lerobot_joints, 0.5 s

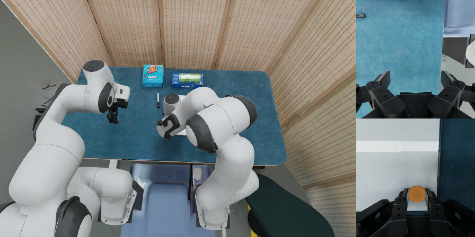R joints 25 16 5 -145 -5 161 81, 393 -14 26, 0 -1 -100, -100 2 0, 28. L joints 0 -41 0 -154 -1 112 44, 324 244 299, -1 0 -100, -100 -1 1, 85. Camera -119 -45 1124, 47 0 -88, 4 -100 2
{"right_j1.pos": 25.3, "right_j2.pos": 15.7, "right_j3.pos": 5.2, "right_j4.pos": -145.0, "right_j5.pos": -4.9, "right_j6.pos": 160.5, "right_j7.pos": 80.9, "right_grip.pos": 33, "left_j1.pos": 0.0, "left_j2.pos": -41.3, "left_j3.pos": -0.4, "left_j4.pos": -154.0, "left_j5.pos": -0.5, "left_j6.pos": 112.1, "left_j7.pos": 44.1, "left_grip.pos": 100}

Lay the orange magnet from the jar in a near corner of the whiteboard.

{"right_j1.pos": 25.4, "right_j2.pos": 16.2, "right_j3.pos": 5.1, "right_j4.pos": -144.9, "right_j5.pos": -5.1, "right_j6.pos": 160.9, "right_j7.pos": 81.0, "right_grip.pos": 58, "left_j1.pos": 0.0, "left_j2.pos": -41.3, "left_j3.pos": -0.4, "left_j4.pos": -154.0, "left_j5.pos": -0.5, "left_j6.pos": 112.1, "left_j7.pos": 44.1, "left_grip.pos": 100}
